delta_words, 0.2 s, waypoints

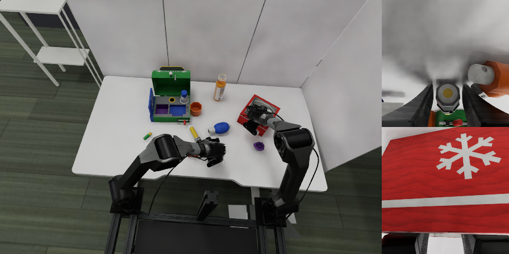R 387 897 547, 48 79 39, -67 4 75, 34. L 66 944 415, -25 83 49, -90 -1 -44, 36. Camera 961, 2 88 48, 100 -2 0

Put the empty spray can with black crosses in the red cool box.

R right 0 tipaway 0 close 34 L right 0 tipaway 0 close 5
